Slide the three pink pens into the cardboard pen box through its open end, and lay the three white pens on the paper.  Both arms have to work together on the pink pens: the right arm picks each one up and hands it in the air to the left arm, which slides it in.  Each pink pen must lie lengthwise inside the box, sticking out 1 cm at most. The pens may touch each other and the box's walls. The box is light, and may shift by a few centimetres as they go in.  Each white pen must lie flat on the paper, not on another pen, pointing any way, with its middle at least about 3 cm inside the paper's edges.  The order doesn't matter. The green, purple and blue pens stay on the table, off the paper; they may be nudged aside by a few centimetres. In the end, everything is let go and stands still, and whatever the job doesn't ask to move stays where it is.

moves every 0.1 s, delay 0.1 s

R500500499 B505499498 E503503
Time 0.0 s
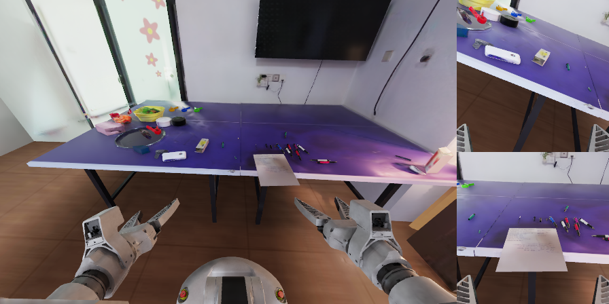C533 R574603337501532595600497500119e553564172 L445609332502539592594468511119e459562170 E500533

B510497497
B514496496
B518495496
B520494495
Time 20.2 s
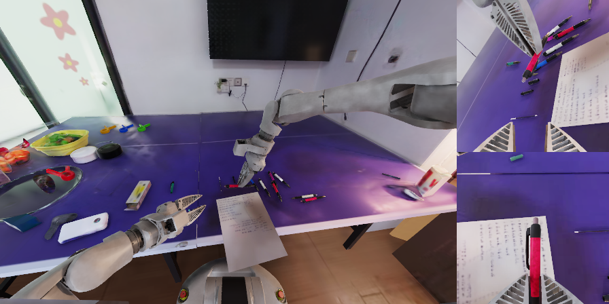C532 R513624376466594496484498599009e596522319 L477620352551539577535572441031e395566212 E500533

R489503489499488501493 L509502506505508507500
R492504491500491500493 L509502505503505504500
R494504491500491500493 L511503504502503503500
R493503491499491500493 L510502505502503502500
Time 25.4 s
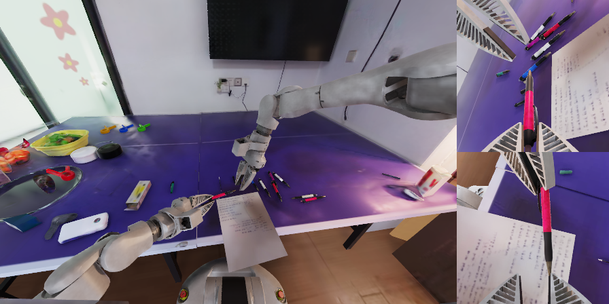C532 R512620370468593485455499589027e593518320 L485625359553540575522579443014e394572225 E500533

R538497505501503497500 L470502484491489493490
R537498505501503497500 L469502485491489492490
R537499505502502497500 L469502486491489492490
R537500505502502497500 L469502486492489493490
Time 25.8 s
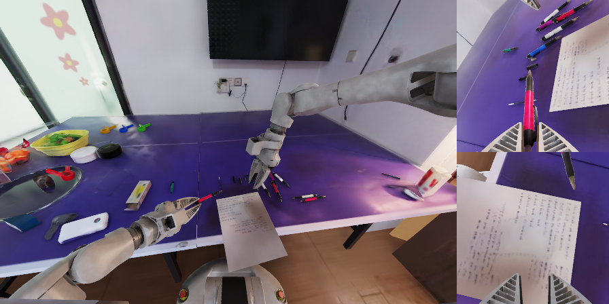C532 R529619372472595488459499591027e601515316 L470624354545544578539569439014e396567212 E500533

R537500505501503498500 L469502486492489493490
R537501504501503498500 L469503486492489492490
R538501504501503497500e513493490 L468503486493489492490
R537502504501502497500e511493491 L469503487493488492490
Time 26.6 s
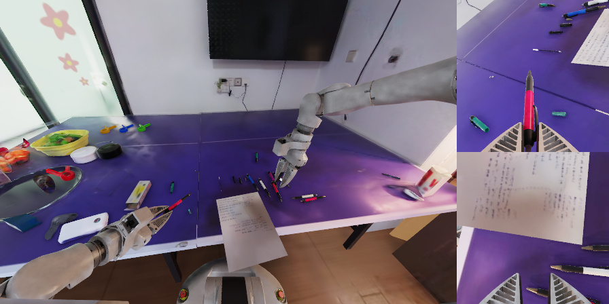C532 R558621376479598493465499594027e612512308 L443626345528552581570546446014e405562194 E500533

R537504504501502497500 L468504488494488492490
R537504504501502497500 L469504488494488492490
R538504505501503497500 L469504488494488492490
R538505504501503497500 L469504488495488491490
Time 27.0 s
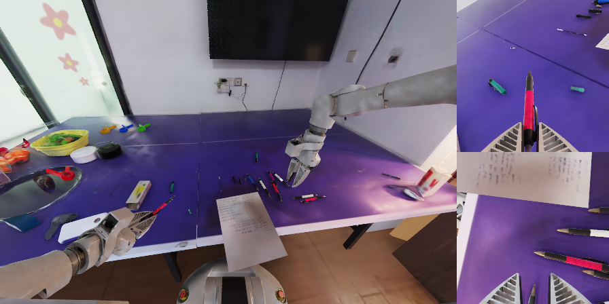C532 R573623378483598495468499595027e615513305 L429628341520556581583534456014e410562189 E500533

R537506504501503497500 L470505489496488491490
R537507503501503497500 L469506489496488492490
R537508503501502497500 L468507489495487492490
R537509502500502497500 L468507489495487491490
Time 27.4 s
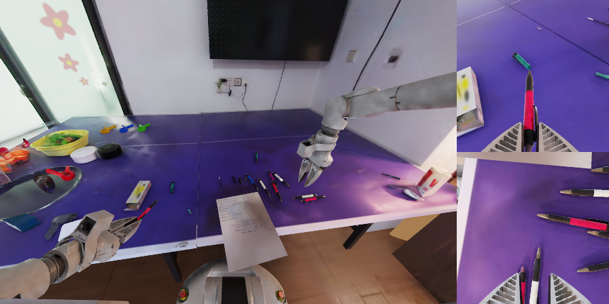C532 R587624380487599498471499596027e618515302 L416630337512559580592522469014e415563186 E500533

R537510502500503497500 L469506490496488491490
R536512501500503497500 L471507490497488492490
R532511501500502498500 L475507491497489493490
R524509500e499500501 L481505494498492495490
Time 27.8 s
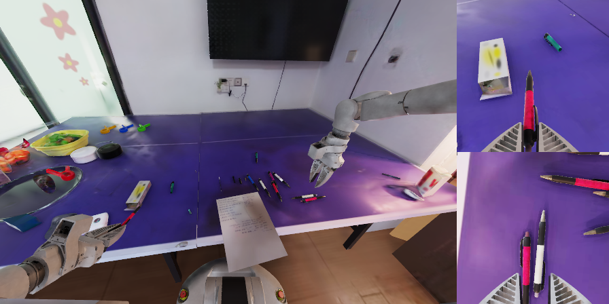C532 R601627382490600499474499597027e619517301 L404633332506563578598511484014e419566185 E500533

R520508499500501498500e499498501 L484504496499494496490
R514502504 L486503496499494496490
R513502503501501499500 L487503496499494496490
R512504501 L490502497499496497490
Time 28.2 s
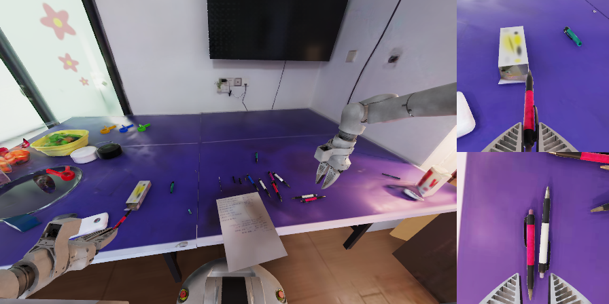C532 R609629382492600499476499597027e619518301 L398635330502564577600505493014e421568186 E500533

R510505500500501499500 L491501498499497498490
R508504499 L494500499500497498490
R506504499 L496500499500497498490
R507504499 L495501498500498498490
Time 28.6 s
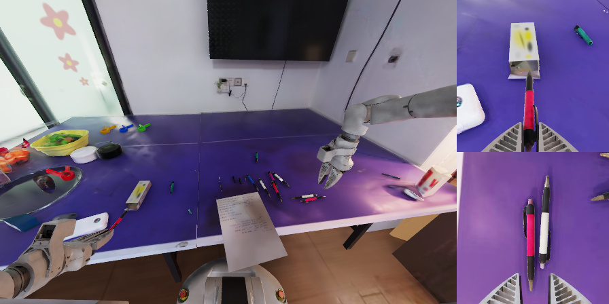C532 R612630383493600500477499597027e619518301 L395636330501565576600502497014e421569187 E500533

R507504499500500499500e497497503 L494500498500498498490
R507503500e497496503 L495500499500498498490
R503499503 L498500499
R501500502
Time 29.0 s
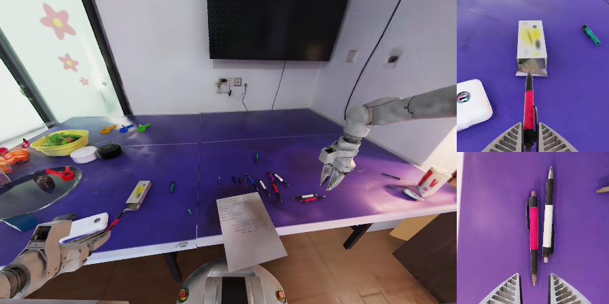C532 R615632383494600500477499597027e618518302 L392637329499565576600501500014e422570187 E500533

hold
hold
hold
hold
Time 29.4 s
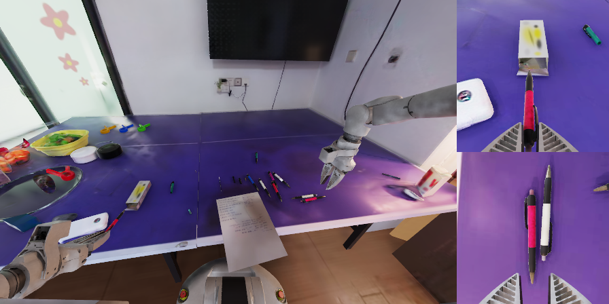C532 R615631383494600500477499597027e618518302 L392637329499565576600501500014e422570187 E500533

hold
hold
R497506497499500499492 L500502504500499500490
R493511496499500499492 L499505507
R486519494 L498509516500498500490
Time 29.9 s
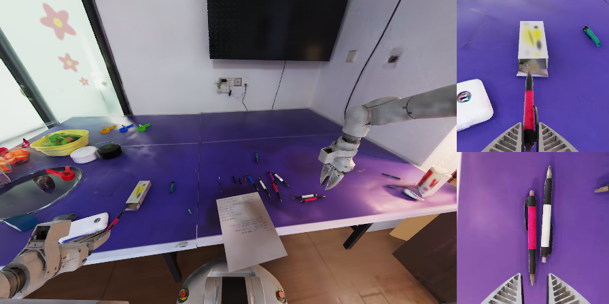C532 R614632383494600500477499597024e618518302 L392637329499565576600500501014e422570187 E500533

R482526492500499500500 L496511523
R483529491 L494509529
R487528492 L493507533501499501490
R494524494 L493507535505499502490
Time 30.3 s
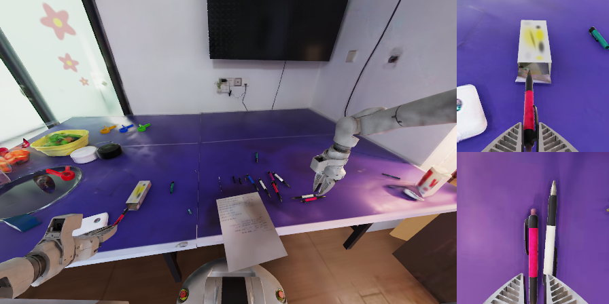C532 R607642381494600500476498597019e617520303 L392641338499565576600499502014e419576195 E500533

R498520496 L493508535508500502490
R501514499 L494508534508500501490
R501509500 L495507533508499501490
R500505500 L495504531507499502490
